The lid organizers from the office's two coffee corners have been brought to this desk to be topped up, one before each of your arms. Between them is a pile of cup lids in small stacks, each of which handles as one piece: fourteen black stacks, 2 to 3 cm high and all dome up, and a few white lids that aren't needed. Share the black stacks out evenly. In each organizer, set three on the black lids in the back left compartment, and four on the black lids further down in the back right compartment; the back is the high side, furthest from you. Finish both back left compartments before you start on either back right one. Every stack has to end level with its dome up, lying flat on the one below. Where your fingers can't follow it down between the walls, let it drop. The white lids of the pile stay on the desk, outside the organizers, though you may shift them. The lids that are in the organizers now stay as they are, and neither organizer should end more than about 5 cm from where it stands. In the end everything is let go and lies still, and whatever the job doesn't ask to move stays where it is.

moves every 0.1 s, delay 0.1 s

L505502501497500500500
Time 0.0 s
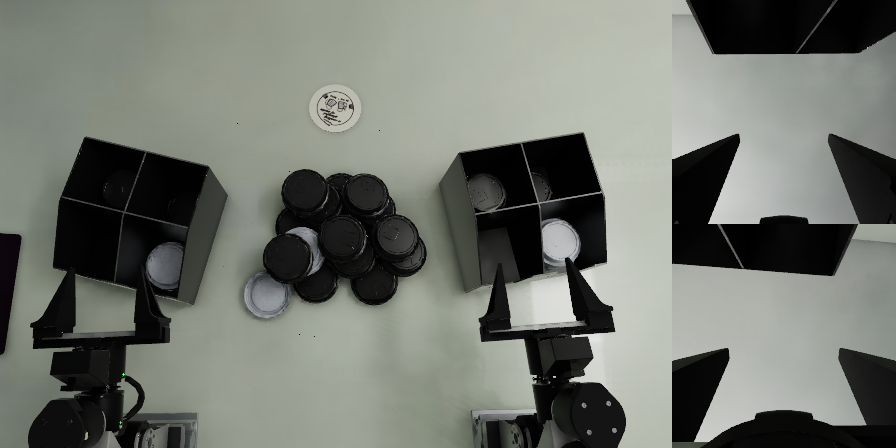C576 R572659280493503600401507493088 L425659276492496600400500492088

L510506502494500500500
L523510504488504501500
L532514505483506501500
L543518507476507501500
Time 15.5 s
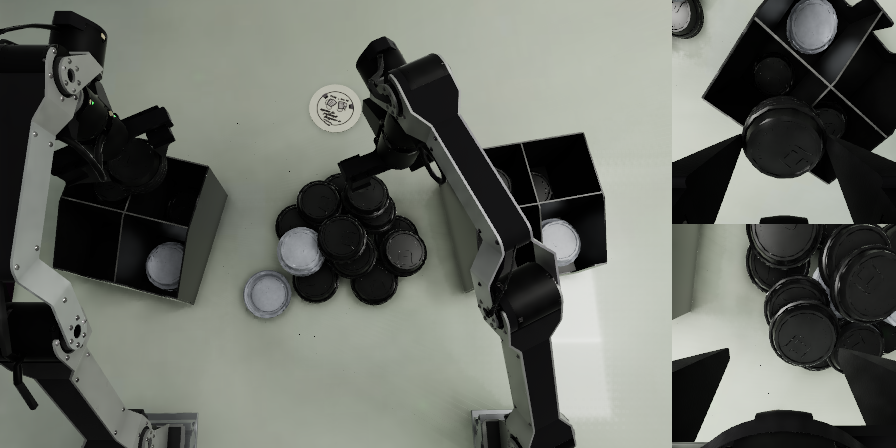C576 R521687318495600492408492462088 L422670314497600500411497454080

R485522497498503501500 L462505501500493500490
R491515498 L475505501499495501490
R493510497499502500500 L483506500499497500490
R495505497 L492504500
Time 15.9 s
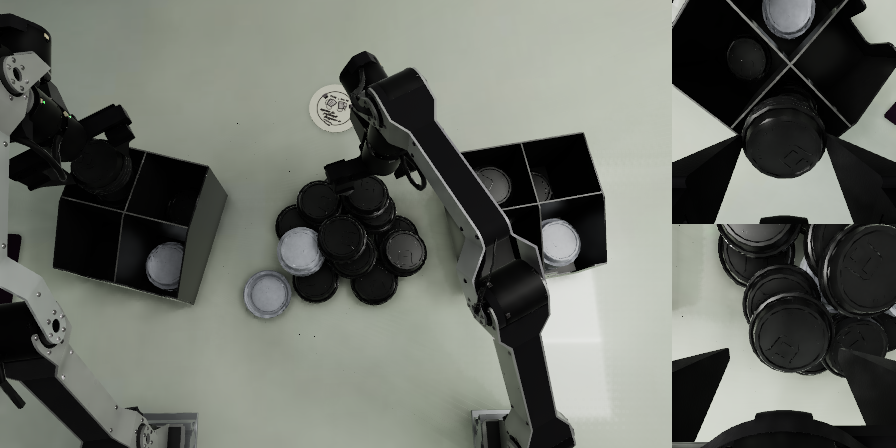C576 R518693318494599491407491465088 L413671314497600500414497449080

R496502498 L496502500
R496501498 L498501499
R496500498
R496500498
R496500498
R497500498
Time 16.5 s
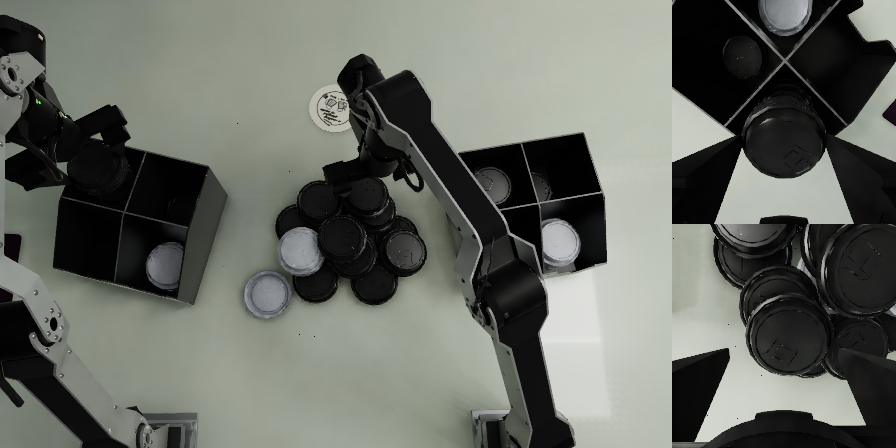C576 R518693318494599491407491466088 L412671314497600500414497448080

hold
hold
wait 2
R499507499 L500510500
R498515498 L500519500
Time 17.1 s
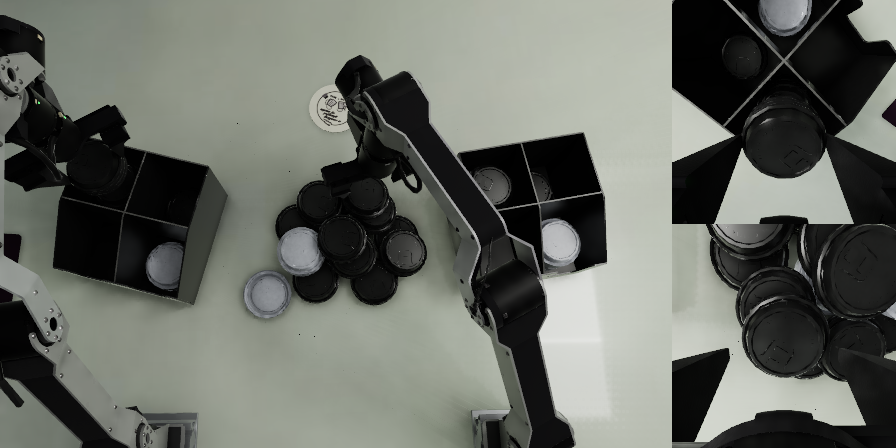C576 R517695318493599491407491466088 L411674314497600500414497448080

R499519496 L500524498
R499519496 L500524497
R500515497 L500517498
R499510498 L500512498
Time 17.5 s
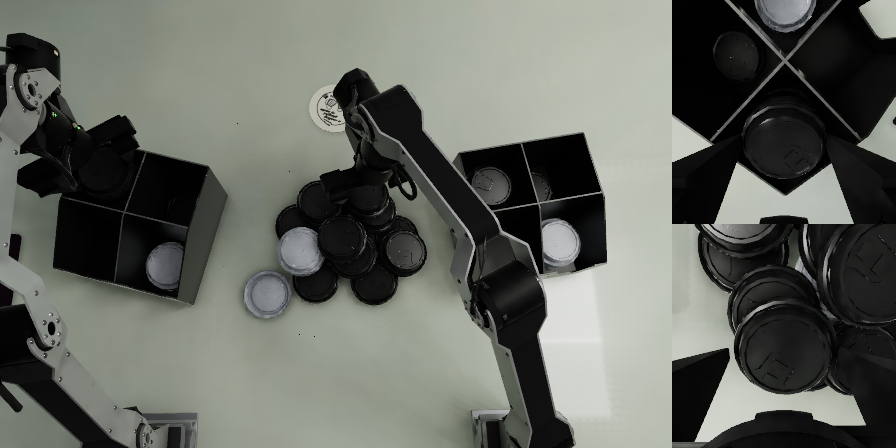C576 R516701317494599490407491466088 L411681314497600499415497448080

R500505498 L500505499
hold
hold
hold
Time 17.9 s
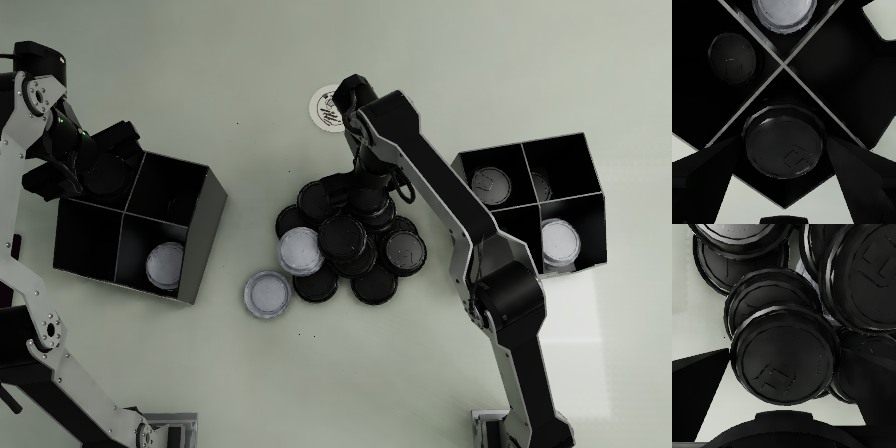C576 R516703316494599490407491466088 L412683313497600499415497448080

hold
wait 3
R500500500500500500484 L500500500500500500514
R500500500500500500484 L500500500500500501508
R500495500500500500490 L500492500500500500506
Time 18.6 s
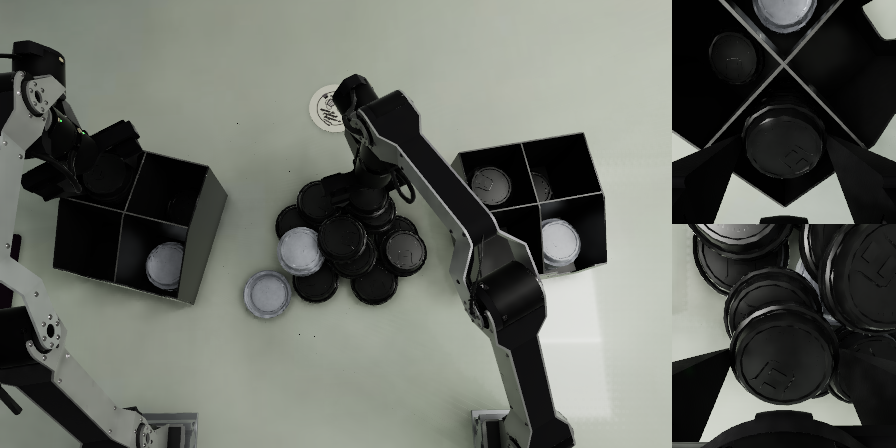C576 R516702316494599490407491466082 L411683314497600499415497448086

R500490500500500500490 L501484500
R500481500500500500490 L503470501
R500473501 L506461501
R504464502501497500490 L528469496501501501500
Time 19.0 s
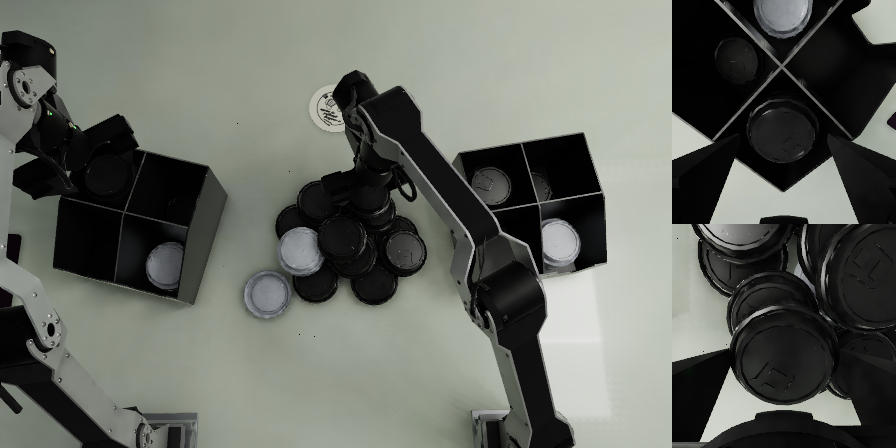C576 R517697316494599489407491466082 L412673312497600498415496448087

R508460502502494500490 L550482491
R519460503503490500490 L571495484500505500500
R528461503504489500490 L578500480499507500500
R538464504506489500490 L581502479500507500500
